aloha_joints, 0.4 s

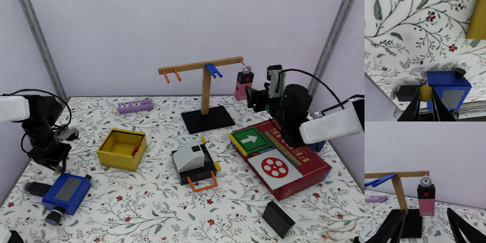R joints 17 109 56 54 0 1, 519 -242 211, 96 29 2, 29 -96 -1, 73. L joints 0 96 65 -60 1 12, 286 399 64, -2 -1 -100, -21 -98 1, 20. Camera -166 0 647, 76 2 -65, 1 -100 -1
[0.006, 1.683, 1.141, -1.049, 0.010, 0.217, 0.21, 0.293, 1.911, 0.974, 0.949, -0.002, 0.016, 0.78]

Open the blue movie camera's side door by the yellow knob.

[-0.023, 1.651, 1.233, -1.173, 0.011, 0.193, 0.18, 0.294, 1.915, 0.974, 0.938, -0.001, 0.016, 0.78]
